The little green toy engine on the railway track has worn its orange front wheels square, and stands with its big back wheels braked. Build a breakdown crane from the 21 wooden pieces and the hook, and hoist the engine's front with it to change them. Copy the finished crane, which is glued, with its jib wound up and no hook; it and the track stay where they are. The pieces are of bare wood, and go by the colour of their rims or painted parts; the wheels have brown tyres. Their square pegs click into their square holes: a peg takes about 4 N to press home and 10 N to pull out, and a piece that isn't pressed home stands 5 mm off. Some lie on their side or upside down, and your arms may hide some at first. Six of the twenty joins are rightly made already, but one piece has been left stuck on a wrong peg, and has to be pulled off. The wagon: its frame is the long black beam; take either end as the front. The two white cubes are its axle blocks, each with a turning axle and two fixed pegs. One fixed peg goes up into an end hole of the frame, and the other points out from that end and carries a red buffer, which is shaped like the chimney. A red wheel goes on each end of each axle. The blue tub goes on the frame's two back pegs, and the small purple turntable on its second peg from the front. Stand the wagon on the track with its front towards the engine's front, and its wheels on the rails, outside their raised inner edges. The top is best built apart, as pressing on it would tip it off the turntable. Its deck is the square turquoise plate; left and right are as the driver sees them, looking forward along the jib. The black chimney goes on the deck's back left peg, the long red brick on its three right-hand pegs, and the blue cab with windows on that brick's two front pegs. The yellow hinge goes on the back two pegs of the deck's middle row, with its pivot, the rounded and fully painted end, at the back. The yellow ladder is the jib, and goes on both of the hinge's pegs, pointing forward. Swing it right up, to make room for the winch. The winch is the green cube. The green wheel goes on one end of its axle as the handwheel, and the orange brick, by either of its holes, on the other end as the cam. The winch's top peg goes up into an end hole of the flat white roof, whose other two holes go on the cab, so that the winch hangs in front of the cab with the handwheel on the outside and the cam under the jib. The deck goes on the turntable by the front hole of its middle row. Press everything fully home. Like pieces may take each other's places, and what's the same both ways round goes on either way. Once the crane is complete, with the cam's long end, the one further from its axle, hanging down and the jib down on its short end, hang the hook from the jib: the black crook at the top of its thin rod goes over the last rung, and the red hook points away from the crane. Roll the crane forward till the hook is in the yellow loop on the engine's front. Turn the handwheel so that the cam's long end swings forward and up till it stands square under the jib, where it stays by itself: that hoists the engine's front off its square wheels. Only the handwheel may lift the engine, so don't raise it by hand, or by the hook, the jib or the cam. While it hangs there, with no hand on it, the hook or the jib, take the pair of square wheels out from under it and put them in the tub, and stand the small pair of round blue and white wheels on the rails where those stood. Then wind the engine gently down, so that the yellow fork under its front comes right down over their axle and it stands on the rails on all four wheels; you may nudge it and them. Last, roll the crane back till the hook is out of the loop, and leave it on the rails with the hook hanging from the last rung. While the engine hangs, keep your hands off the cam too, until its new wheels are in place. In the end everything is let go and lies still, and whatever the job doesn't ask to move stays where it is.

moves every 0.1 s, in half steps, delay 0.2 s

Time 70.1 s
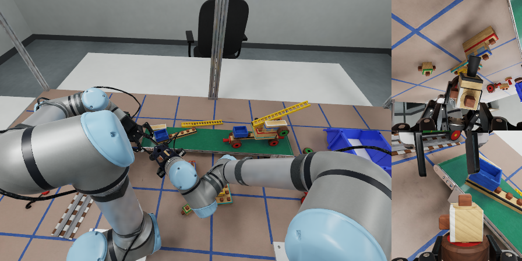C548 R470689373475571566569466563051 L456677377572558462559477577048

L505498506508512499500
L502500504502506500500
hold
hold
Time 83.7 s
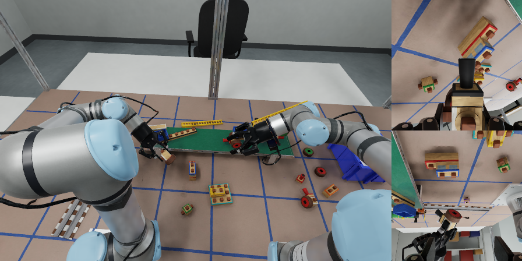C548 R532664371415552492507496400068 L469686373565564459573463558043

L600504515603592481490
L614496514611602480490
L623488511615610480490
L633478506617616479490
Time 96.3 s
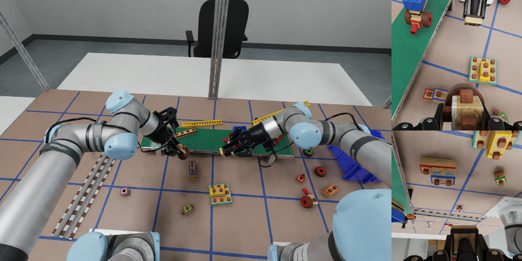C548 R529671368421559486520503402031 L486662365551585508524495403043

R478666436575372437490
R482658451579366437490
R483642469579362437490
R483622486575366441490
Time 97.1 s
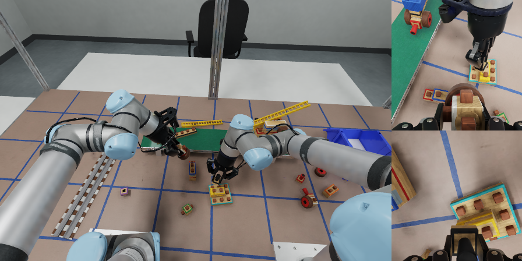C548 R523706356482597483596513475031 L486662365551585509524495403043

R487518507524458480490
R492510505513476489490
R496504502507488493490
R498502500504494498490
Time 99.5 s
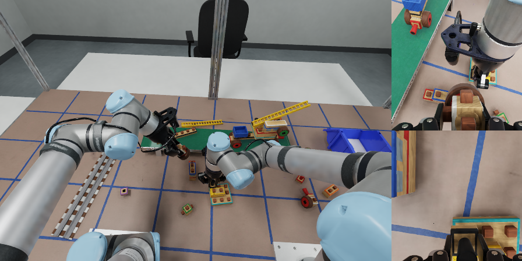C548 R520716356501600500599499511031 L486662365551585508524495403043

R502510504
R502508504
R502508504
R504506502
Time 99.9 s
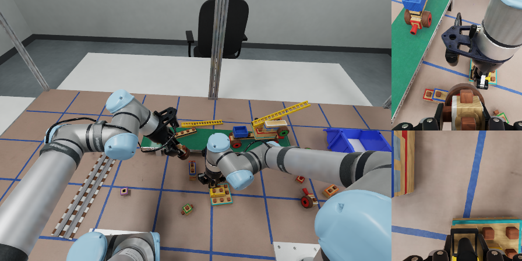C548 R520717356501600500599499511031 L486662365551585509524495403043

R504506502
R504504502
R502504504
R502504504
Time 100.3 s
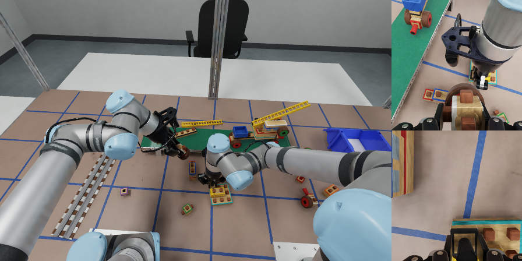C548 R520718356501600500599499511031 L486662365551585509524495403043

R502502502
R502502500
R502502500
hold
R504502500
R504502500
R502502502
hold
R500502502
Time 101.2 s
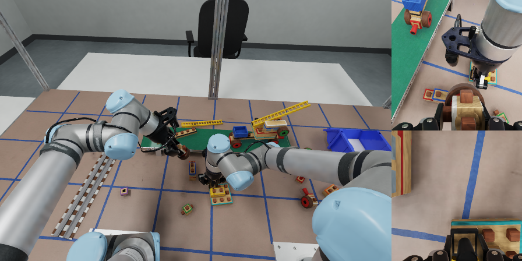C548 R520718356501600500599499511031 L486662365551585509524495403043

R498504500
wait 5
R500500500
R500502500
R500504500
R500504500
R500506500
R500506498
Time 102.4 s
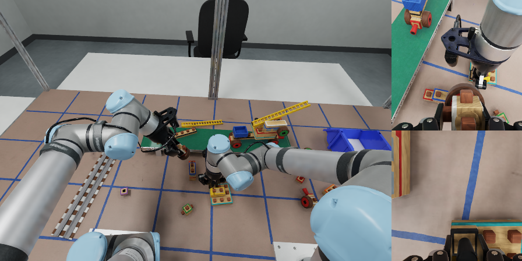C548 R520719357501600500599499511031 L486662365551585509524495403043

R500506498
R500506498
R500508498
R500506498
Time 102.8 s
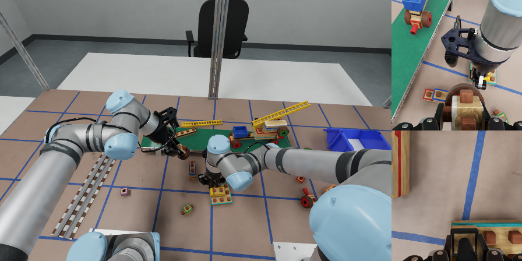C548 R520720357501600500599499511031 L486662365551585509524495403043

R500506498
R500506498
R500504498
hold
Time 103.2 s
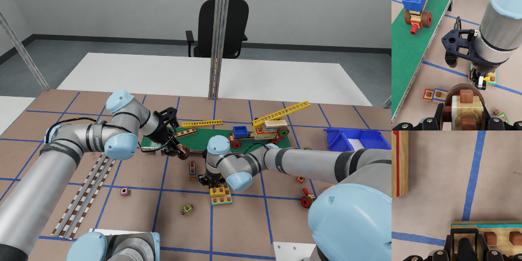C548 R520721357501600500599499511031 L486662365551585509524495403043

hold
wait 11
R500502500500500500517
R500500500500500500517
R500500500500500500517
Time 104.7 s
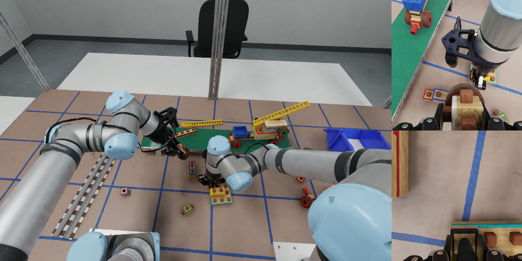C548 R520721357501600501599499511031 L486662365551585509524495403043

R500500500500500500517
R500498500500500500517
R500496500
R500484500
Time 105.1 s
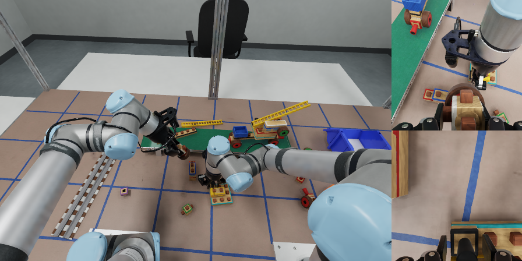C548 R520721357501600501599499511045 L486662365551585509524495403043

R500472500
R500468500
R498460500
R498456500
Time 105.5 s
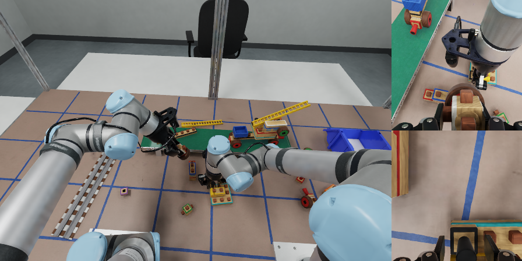C548 R521720357501600500599499511048 L486662365551585509524495403043

R498460500
R498458500500500500525
R498456500500500500525
R498458500500500500525
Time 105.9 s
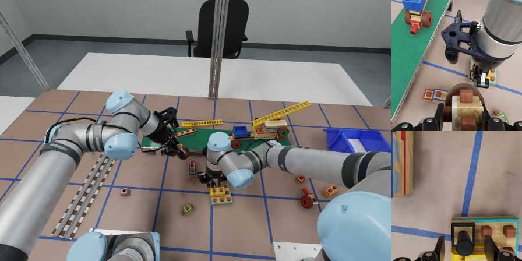C548 R521715357501600500599499511048 L486662365551585509524495403043

R498466500500500500525
R498476500500500500518
R498486500
R498492500
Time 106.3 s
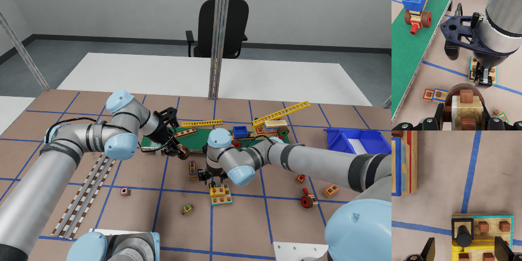C548 R520711357501600500599499511070 L486662365551585509524495403043

R500494500
R500496500
hold
hold
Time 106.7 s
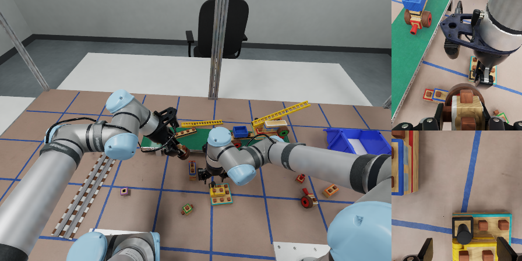C548 R520710357501600500599499510073 L486662365551585509524495403043

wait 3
R504500502
R517494509498496502500
R537484515494494505500
R562474522491490507500
R589462528489486509500
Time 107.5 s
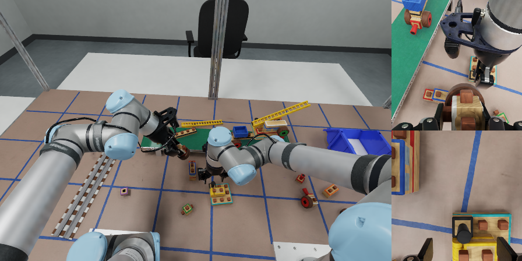C548 R521709357501600500599499511073 L486662365551585509524495403043

R611452532487482513500
R629442530486478517500
R643434527486476521500
R653428522486474525500
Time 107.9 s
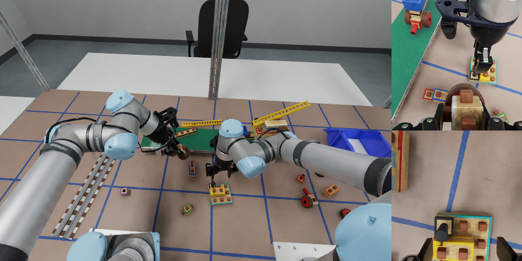C548 R530705360498600496598503517073 L486662365551585509524495403043

R656424514491472529500
R655422506493472533500
R648422497497474534500
R640422489503476536500
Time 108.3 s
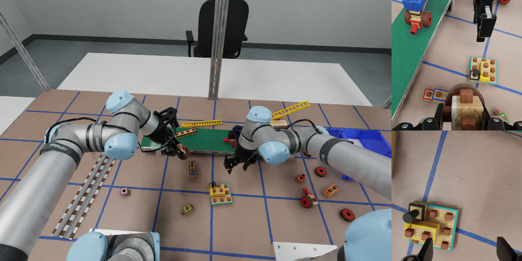C548 R547696363489599490595514528073 L486662365551585509524495403043

R627426484507478535500
R613430482511480533500
R597438481513482529500
R581446483512486525500
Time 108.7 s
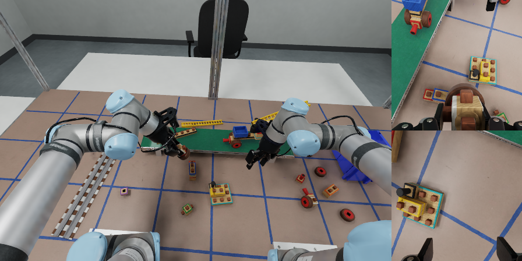C548 R564687362476596488589527538073 L486662365551585509524495403043

R565458484512490521500
R547470488509494515500
R529482491505496510500
R518490494503498506500
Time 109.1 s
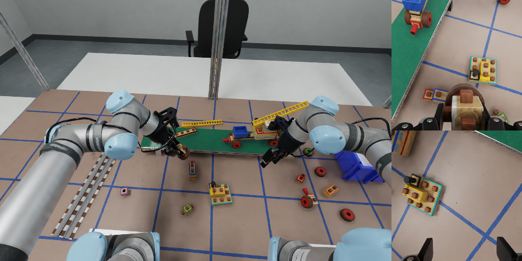C548 R574680360466594491582534545073 L486662365551585509524495403043

R510496497
R506498499
R504498500
hold
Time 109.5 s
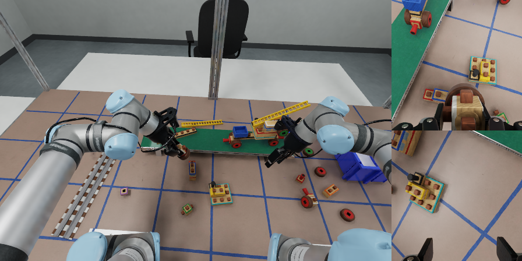C548 R576678359463593492581536547073 L486662365551585509524495403043

R504502504
R513510507502500504500
R525522514507498505500
R542536522509494511500
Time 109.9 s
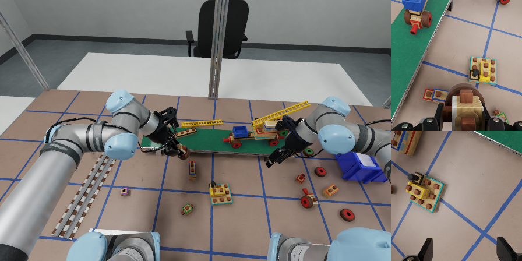C548 R577678359463593492580536547073 L486662365551585509524495403043

R559552529513492515500
R577566533520490516500
R594578536524490520500
R608586534530490519500
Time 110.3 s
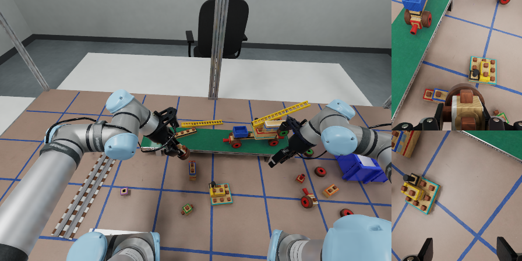C548 R582681362459591495578538550073 L486662365551585509524495403043

R619592531536490521500
R627596527542490520500
R632596518546490518500
R636596512549492514500
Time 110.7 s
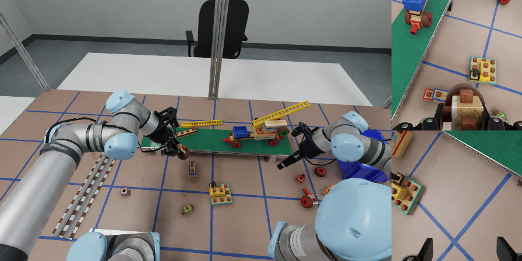C548 R594691366452588503573538557072 L486662365551585509524495403043

R635592502551494511500
R630586496553496507500
R623580489555498503500
R615572484552498499500
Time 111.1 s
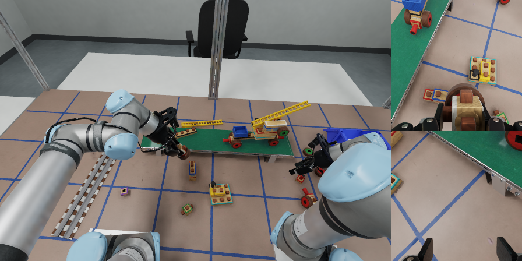C548 R610702368446582518568530567072 L486662365551585509524495403043

R605564480550500495500
R593554480543500492500
R578546479539502492500
R561536482531502491500
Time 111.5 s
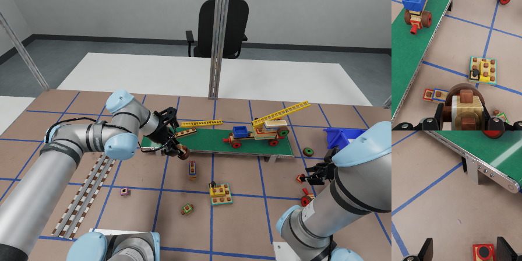C548 R625711366445576535567515572072 L486662365551585509524495403043

R543526486524502494500
R525516492514502497500
R514510495508500497500
R506506497
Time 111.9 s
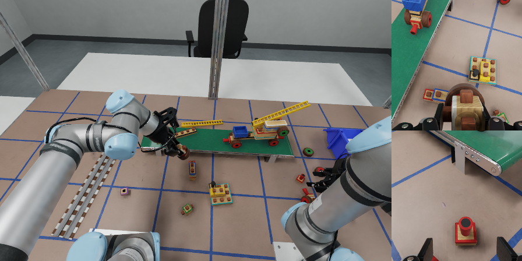C548 R633715364448572546568502573072 L486662365551585509524495403043

R502504498
hold
hold
hold
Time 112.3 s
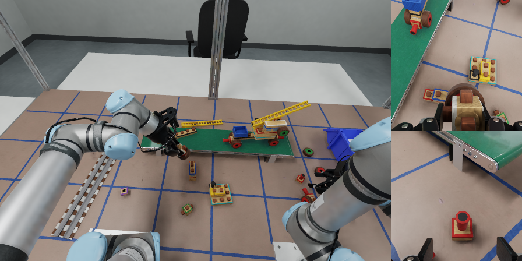C548 R635716364449571548568500573072 L486662365551585509524495403043

hold
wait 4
R493508507500500500468
R487518513500498500468
R485520515500498500468
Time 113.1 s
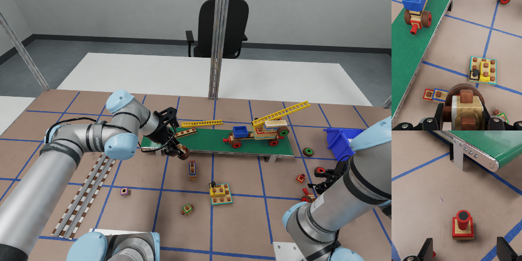C548 R634716364449571548568500573072 L486662365551585509524495403043

R482526520
R478528520500498500475
R480526518500498500490
R480526518
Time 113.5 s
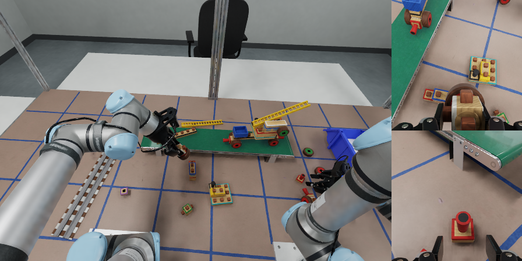C548 R633719365448571548568500573046 L486662365551585509524495403043

R480526518
R480524518
R483518516
R485516513
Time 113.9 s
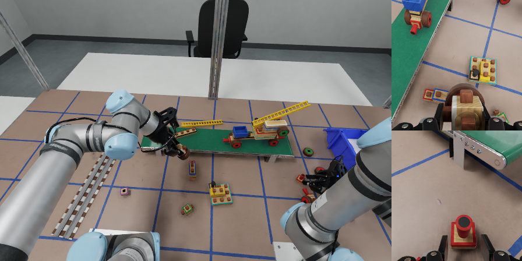C548 R631722367448571547568500574040 L486662365551585509524495403043

R487514511
R489512509
R491510509
R493506507500500500460
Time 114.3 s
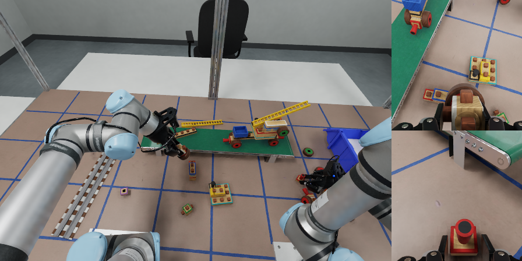C548 R629724369448571547568500574040 L486662365551585509524495403043

R494504505500500500460
R496502502500500500460
hold
R498500500500500500466
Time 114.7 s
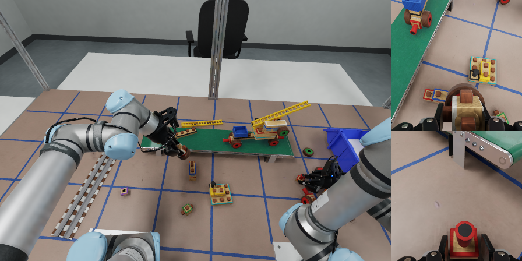C548 R628725370448571547568500574037 L486662365551585509524495403043

R498500500500500500470
R498500500500500500470
R498500500500500500470
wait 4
R502494500
R502490500
R502478500
R502466500
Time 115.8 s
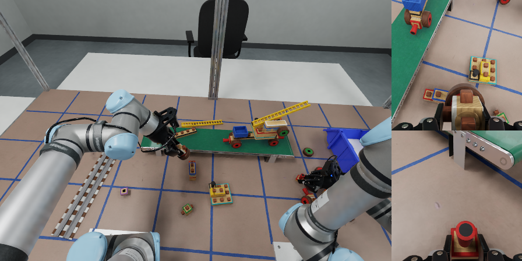C548 R628725370448571547568500574031 L486662365551585509524495403043

R504470502
R502464502
R504460502
R502468502
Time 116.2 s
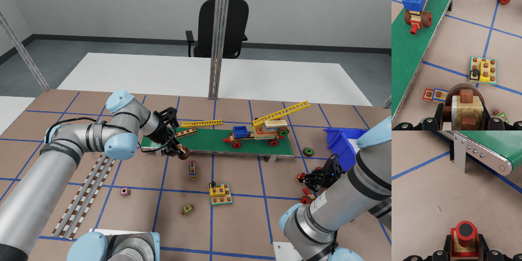C548 R628722370448571547568501574031 L486662365551585509524495403043

R502476500
R502484500
R502490500
R504494500
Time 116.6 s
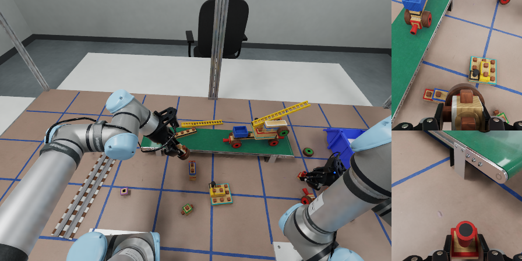C548 R628719370448571547568500574031 L486662365551585509524495403043

R504496502
R504498502
hold
hold
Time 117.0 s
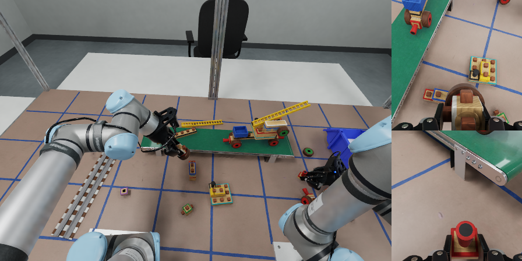C548 R628718370448571547568500574031 L486662365551585509524495403043

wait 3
R494498501500498502490
R476490506501494506490
R451478514501486512490
R418460524502478520490
R384442531503468528490
R356422533503462534490
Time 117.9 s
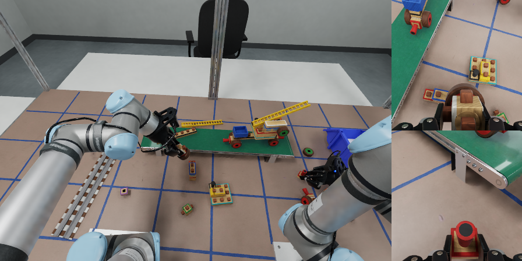C548 R626716370446570546566501575031 L486662365551585509524495403043

R332402531502456540490
R312386527500454544490
R299370518496452547490
R294360509494452547490
